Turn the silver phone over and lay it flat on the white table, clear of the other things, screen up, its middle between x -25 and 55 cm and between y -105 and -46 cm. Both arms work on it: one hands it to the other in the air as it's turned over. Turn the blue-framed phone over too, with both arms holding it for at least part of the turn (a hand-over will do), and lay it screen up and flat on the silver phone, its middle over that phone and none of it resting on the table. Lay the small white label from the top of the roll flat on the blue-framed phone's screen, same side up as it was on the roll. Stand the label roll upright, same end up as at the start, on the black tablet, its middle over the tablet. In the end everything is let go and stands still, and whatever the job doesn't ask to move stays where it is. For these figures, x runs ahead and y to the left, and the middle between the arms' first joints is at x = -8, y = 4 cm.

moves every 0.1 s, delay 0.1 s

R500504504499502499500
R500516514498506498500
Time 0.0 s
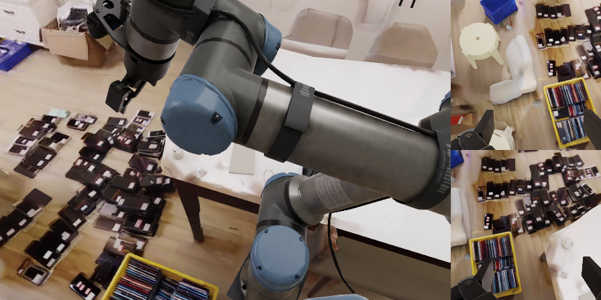C551 R453599364459587527551498586087 L380600239460588524554501584087

R502534529496512496500
R507554544493519494500
R517570556490525493500
R531585564488530492500
R547595566487532492500
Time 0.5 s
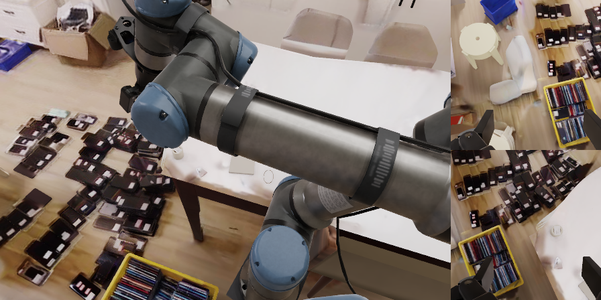C551 R457620381473592527571500570087 L380600239460588524554501584087

R563602562486534492500
R576604553485535493500
R585602540485535494500
R587595526486533496500
R583584512487530497500
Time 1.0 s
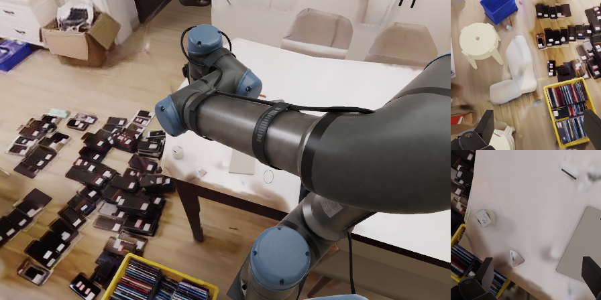C551 R487665405495599514597501523087 L380600239460588524554501584087

R573569502489526498500
R557552496491520499500
R535532495495512499500
R515515497497505500500
R503504499
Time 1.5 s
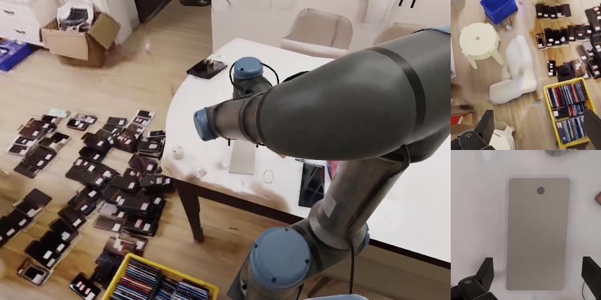C551 R514690406500600500600500491087 L380600239460588524554501584087

hold
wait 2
R500502501
R500504501
R500508501
R500512500
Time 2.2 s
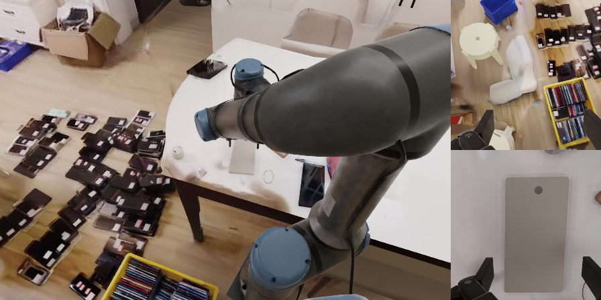C551 R514692406500600500600500490087 L380600239460588524554501584087

R500515499
R500516499
R500516500
R500516500
R500516500
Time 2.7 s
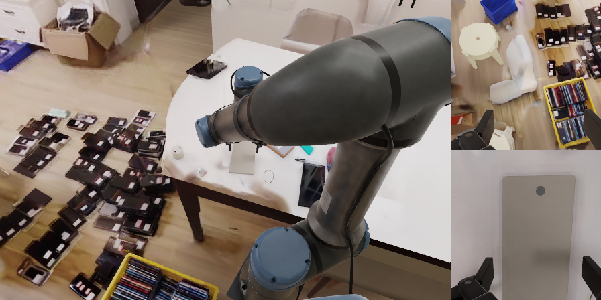C551 R514698406500600500600500490087 L380600239460588524554501584087

R501516499
R500516499
R500514499
R500511500
R500508500
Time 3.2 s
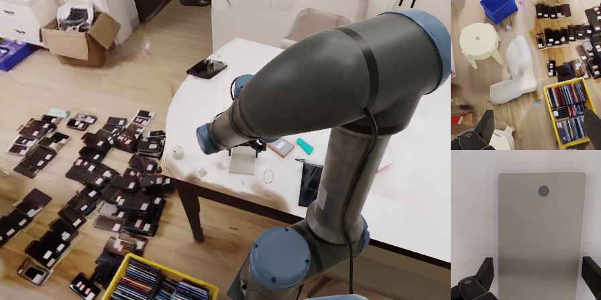C551 R514704406500600500600500490087 L380600239460588524554501584087

R501505500
R501503499
hold
hold
R500501500500500500460
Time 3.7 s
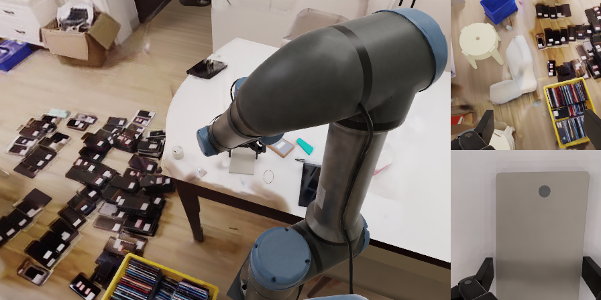C551 R514706406500600500600500490087 L380600239460588524554501584087

R500501500500500500460
R500500500500500500460
R500500499500500500460
R500500499500500500460
R500500499500500500460
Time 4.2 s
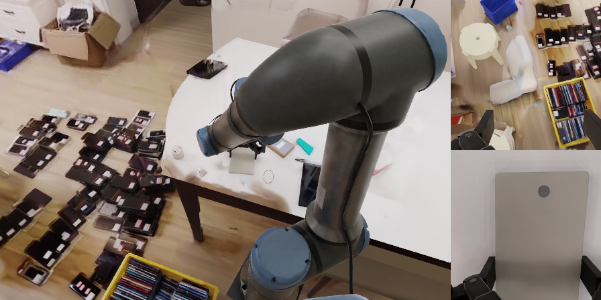C551 R514706406500600500600500490082 L380600239460588524554501584087

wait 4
R500498500
R500497500
R500491500
R500487501
R499483501
R499484501
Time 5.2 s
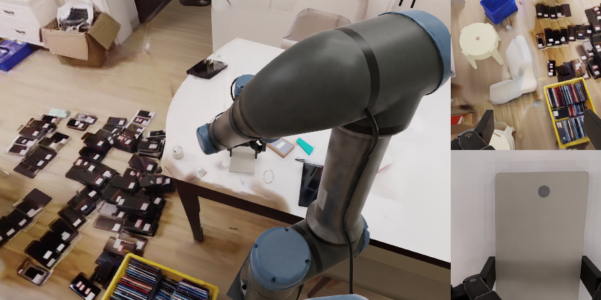C551 R514703406500600499600500490082 L380600239460588524554501584087

R499483501
R499483501
R499484501
R499485501
R500489501
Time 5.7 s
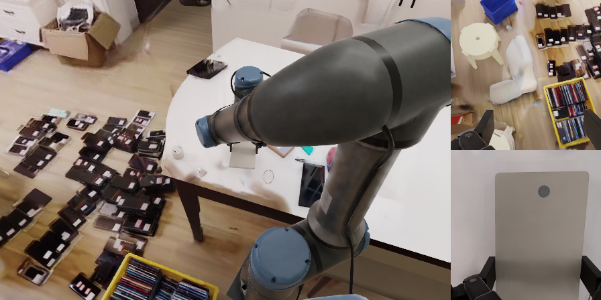C551 R514697406500600499600500490082 L380600239460588524554501584087

R499491501
R499496501
R499497502
hold
hold
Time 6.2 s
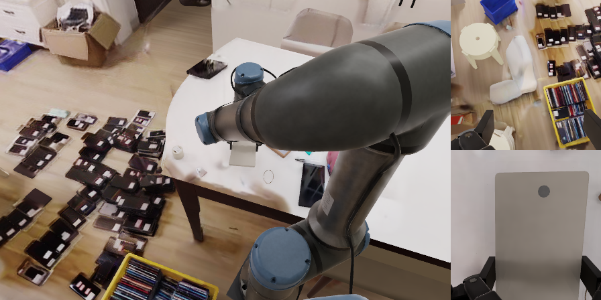C551 R514694406500600499600500490082 L380600239460588524554501584087

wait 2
R500500500
R499501498496499500490
R498502496492497500490
R496502494487495501490
R495501492484494501490
R494499490481493503490
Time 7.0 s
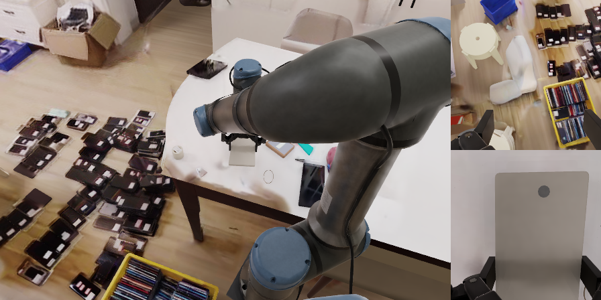C551 R513695405500599489600500494082 L380600239460588524554501584087

R493496489479493504490
R493492488477493506490
R492488488476494506490
R492484488475495507490
R491481490476497508490
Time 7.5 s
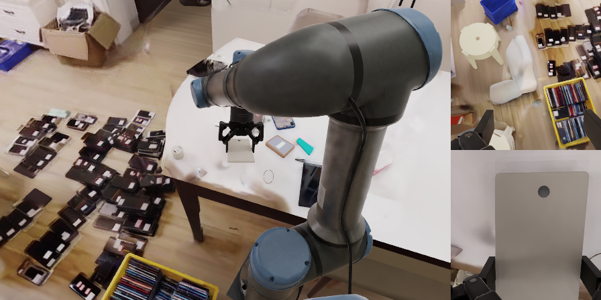C551 R510691399496589455600507504082 L380600239460588524554501584087

R491478492477498510490
R491476494479499510490
R492476496481500510490
R492477498484501508490
R493480499487502507490
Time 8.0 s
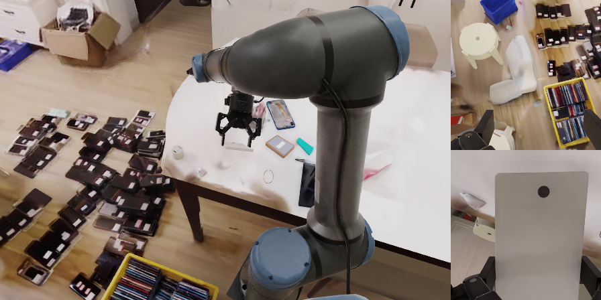C551 R506681396486568428598522502082 L380600239460588524554501584087

R494485500490501505490
R497491500494501504490
R499496501497500502490
hold
hold
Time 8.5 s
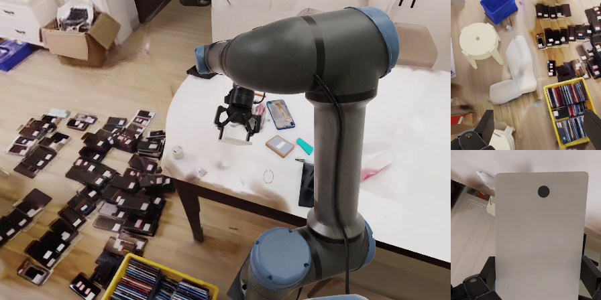C551 R504676396481558421596529497082 L380600239460588524554501584087

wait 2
R500499500
R498495500497501501490
R496488501493502503490
R494481503489503506490
R493476505487504508490
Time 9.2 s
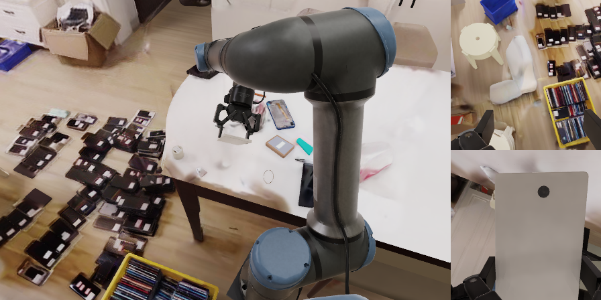C551 R503673396478553418595530494082 L380600239460588524554501584087

R491471507485505510490
R489467510484507510490
R488463514483508511490
R488462518483510511490
R489461522483511511490
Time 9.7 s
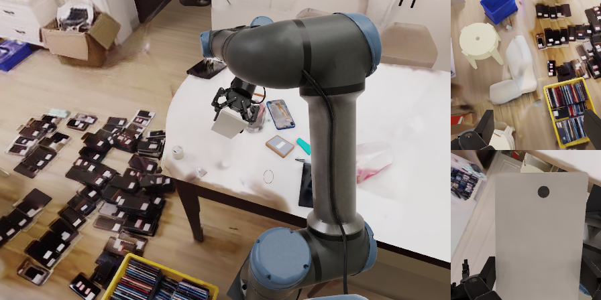C551 R499659401464527411588541477082 L380600239460588524554501584087

R489462525483513510490
R490463528484513510490
R491467529486513509490
R492471529488512507490
R494476527490512505490
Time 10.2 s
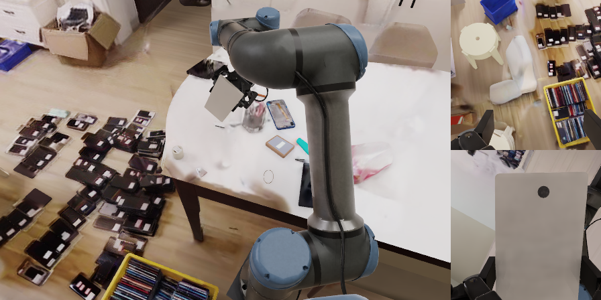C551 R495642412445498416574545450082 L380600239460588524554501584087

R495481524492510504490
R497486518494508503490
R498492511496504502490
R499497505498502501490
hold
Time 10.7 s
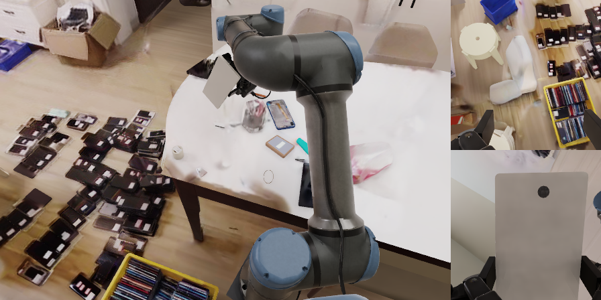C551 R493635421436487425565542437082 L380600239460588524554501584087

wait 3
L498499502
L492497507501502502500
L484493515502505503500
L475489525503509505500
L467487535503512506500
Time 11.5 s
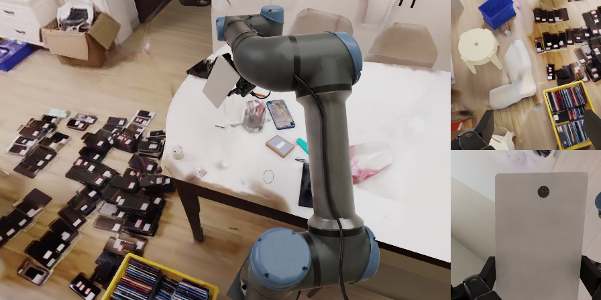C551 R493635421435486425565542436082 L377599243458587527557502582087

L462485547504514508500
L459484559505516510500
L458484572507519510500
L460486585508521511500
L465488599509523511500
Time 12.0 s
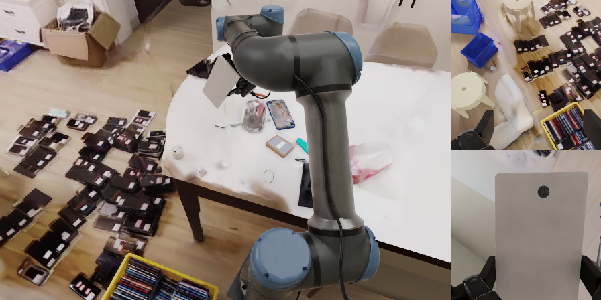C551 R493635421435486425565542436082 L359592267456578544575505566087

L475492612510525511500
L486496623511527511500
L501502632512528510500
L517507638513529510500
L536514641514530509500
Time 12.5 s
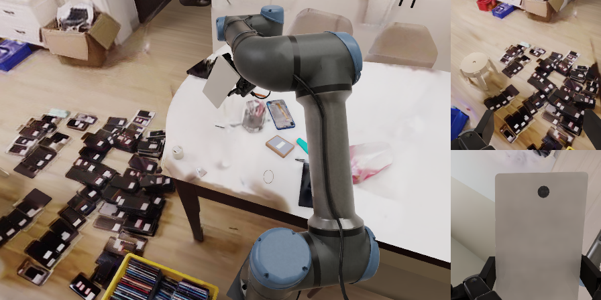C551 R493635421435486425565542436082 L351590320467561572594511533087

L555520641514531509500
L575527636514531508500
L553519586509520505500
L564523578509519504500
L581529580510522504500
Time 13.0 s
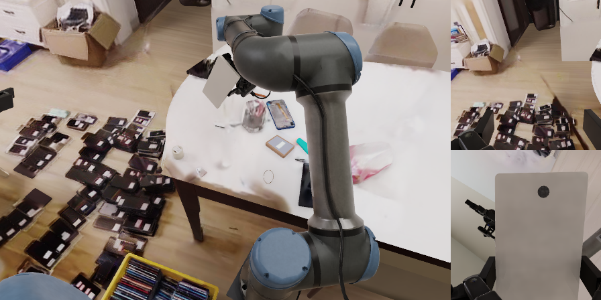C551 R493635421435486425565542436082 L375599375496543590598520495087

L574527571508520503500
L580529561508519503500
L594534558509520503500
L586531551508518503500
L585532539508518502500
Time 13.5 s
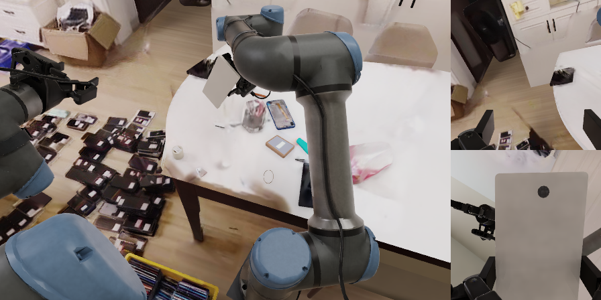C551 R493635421435486425565542436082 L413613406524530592590528467087

L595536533509519502500
L630550538511525502500
L620548524509522502500
L608544514508520501500
L593539505507517501500
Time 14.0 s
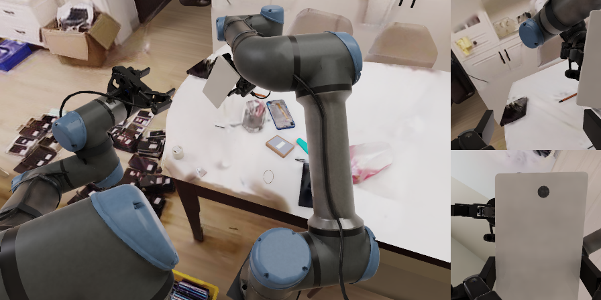C551 R493635421435486425565542436082 L459631420551519584575537446087

L575533500506514501500
L555525498504510501500
L534516498502506500500
L516507499
L505502500
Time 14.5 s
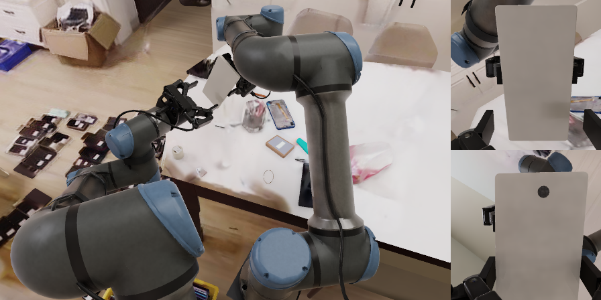C551 R493635421435486425565542436082 L487643420565514575565542436087

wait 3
R499499498 L502500502
R497499497 L503500504
R495499494 L504501506
R494498493 L505501507
R494497492 L505501507
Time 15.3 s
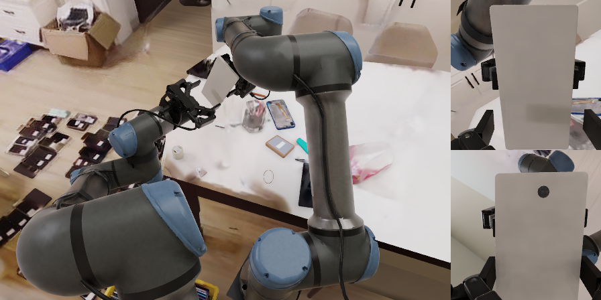C551 R492635420435486425565542436082 L488643422565514575564542436087

R495497494 L504501506
R496497495 L503501505
R498498497 L502501503
R499499498
L500501500501500500460
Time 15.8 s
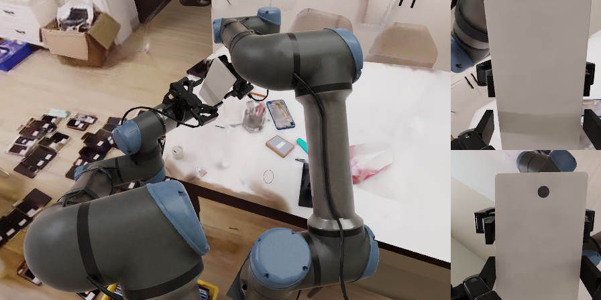C551 R490635418435486425565542436082 L490643424565514575564542436087

L500500500501500500460
L500500500501500500460
L500499500500500500460
L500499500500500500460
L499499500500500500460
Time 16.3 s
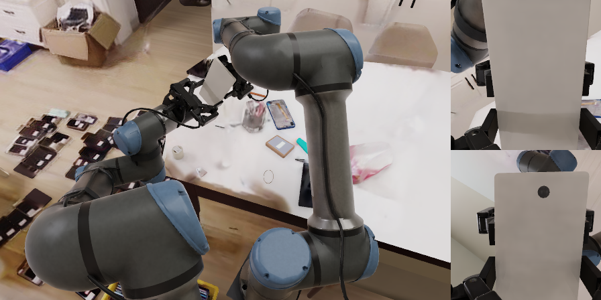C551 R490635418435486425565542436082 L490643424565513575564542436080

hold
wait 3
R500498499500500500514
R500498499500500500506
R500498499500500500506
R500499500500500500505
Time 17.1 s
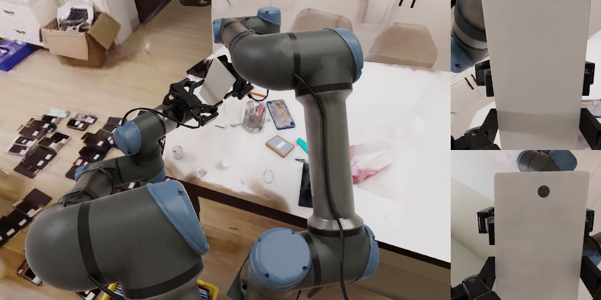C551 R490635418435486425565542436085 L490643424565513575564542436080

R501499501 L499498499
R502497502 L498496498
R505495505 L496493495
R507493508 L494491493
R506496507 L495492494
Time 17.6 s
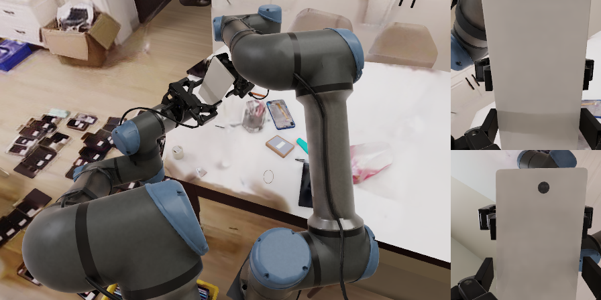C551 R491632419435486425565542436088 L489642423565513575564542436080

R503498504 L497495497
R502500502 L499497498
R502500502 L499498498
R502500502 L498497498
R501500502 L498498498
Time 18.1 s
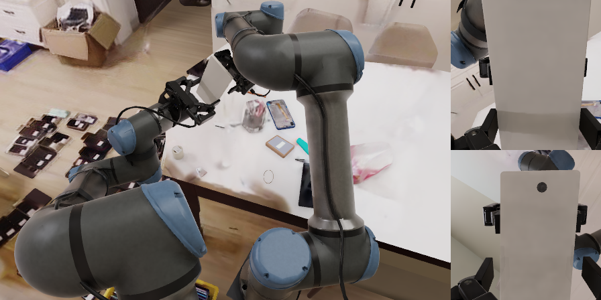C551 R492631420435486425565542436088 L488640422565513575564542436080

R502500502 L498497498
R502500502 L499498498
R502500502 L499497498
R501501502 L499498499
R501501502 L499498499
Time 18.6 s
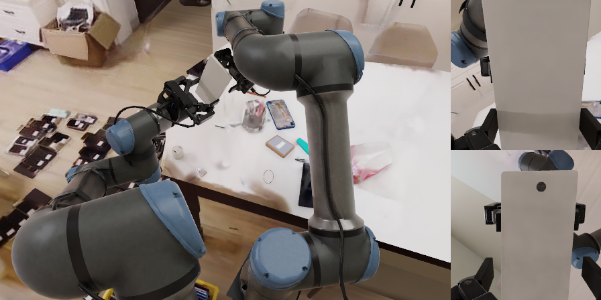C551 R492631421435486425565542436088 L488639421565513575564542436080

R501501502 L499498499
L499498498
L499498498
hold
hold
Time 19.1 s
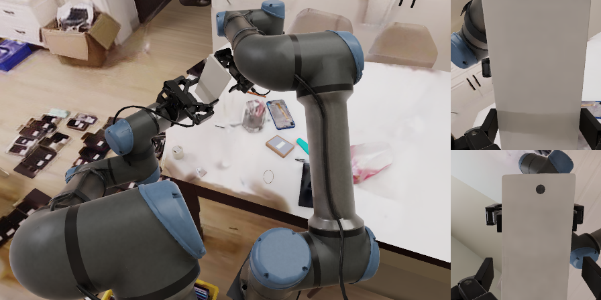C551 R493631421435486425565542436088 L487639421565513575564542436080

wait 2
R501501499
R503504498502499500500
R505508496504498500500
R508511494507497500500
R511515492509496500500
R515519491511495500500
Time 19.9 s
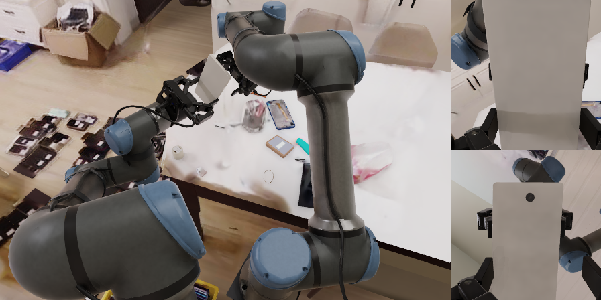C551 R495635420437490423566545440088 L487639420565513575564542436080

R517524490512494500500
R519528490514493499500
R521532492515492498500
R523535494517492497500
R525538496518492496500
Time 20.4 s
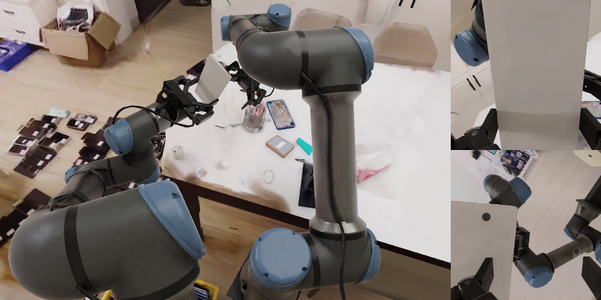C551 R503647416446508416572555458088 L487639420565513575564542436080

R526541498520493495500
R527543501521493494500
R528544505522493493500
R530543510523493492500
R531542514523494491500
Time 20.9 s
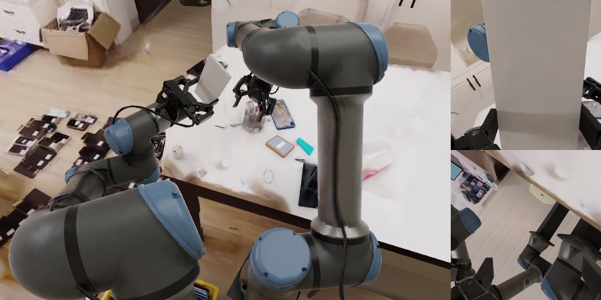C551 R515667416458539418581557485088 L487639420565513575564542436080

R531540518523495491500
R531538522524496490500
R531534525524497489500
R532530528524498489500
R531525530523499489500
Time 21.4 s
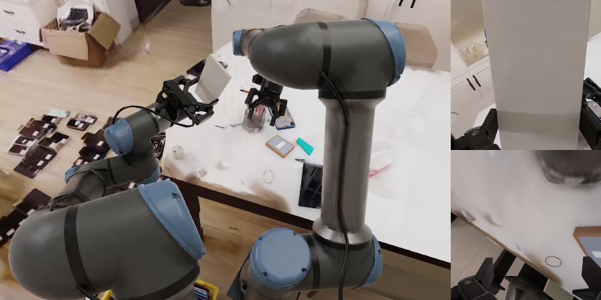C551 R531686427473574439590542512088 L487639420565513575564542436080

R531520531523500489500
R530514531523501489500
R530510531522502489500
R528505530521503490500
R526502528519504491500
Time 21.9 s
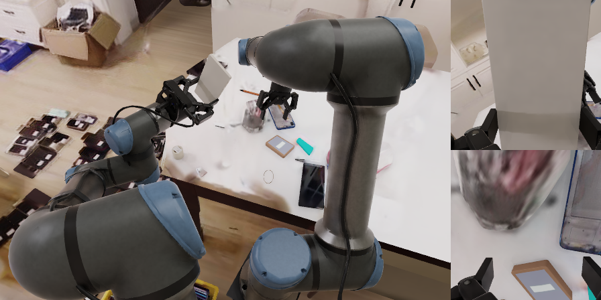C551 R543693440486593466595522522088 L487639420565513575564542436080

R524498525518504492500
R522496522516503492500
R520494519514503493500
R517493516512503494500
R513493512510503496500
